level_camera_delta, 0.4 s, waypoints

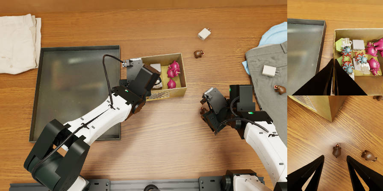R 230 840 238, -27 90 35, 79 0 61, 56. L -39 808 352, -6 76 65, 100 1 9, 5. Camera 898, -1 94 34, 100 1 0

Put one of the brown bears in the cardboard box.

R499522504490509494501 L500500500500500500495
